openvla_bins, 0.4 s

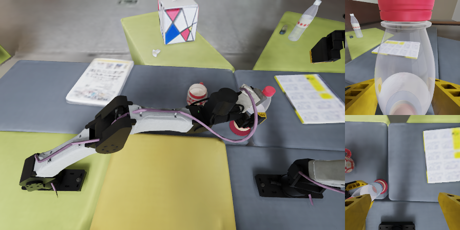R 438 -151 398, 1 11 99, 100 1 -1, 94. L 299 -29 524, 95 -19 26, 30 80 -52, 65. Camera 573, -1 -55 -84

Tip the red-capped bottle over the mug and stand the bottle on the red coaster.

128 128 128 128 128 128 255 128 128 129 128 128 128 64
